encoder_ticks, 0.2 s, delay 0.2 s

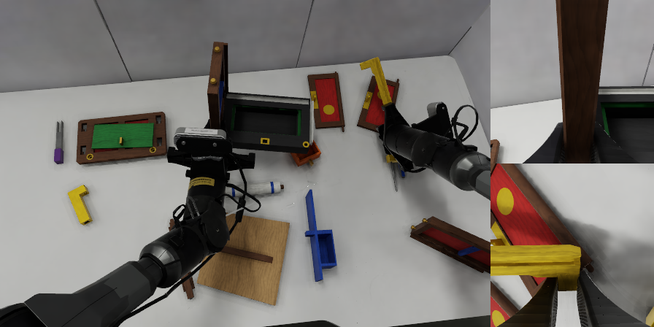R joints -3 124 -69 17 5 51, 496 -338 29, 60 -2 -80, -77 -30 -57, 14. L joints -44 117 -67 -57 -42 40, 464 27 170, 94 -14 -32, -16 -99 -4, 16. Camera 156 6 760, 37 -4 -93, -9 -100 1
2014,3460,1262,2238,2103,2625,14,1547,3379,1287,1400,1570,2500,16

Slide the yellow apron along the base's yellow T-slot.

2019,3415,1402,2205,1891,2458,0,1547,3379,1287,1400,1570,2500,0
